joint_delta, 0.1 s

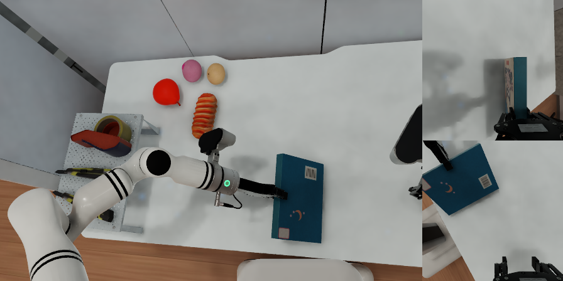R joints 75 47 12 105 -75 51 -7, 289 -227 190, 2 6 -100, 86 -52 -2, 48. L joints -35 -79 142 82 -116 -46 -9, 261 53 110, -8 -69 -72, -7 -72 69, 22. Camera 150 -2 919, 29 26 -92, 6 -96 -26

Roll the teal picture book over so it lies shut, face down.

R510511507490486507436499 L555475476449468474575511
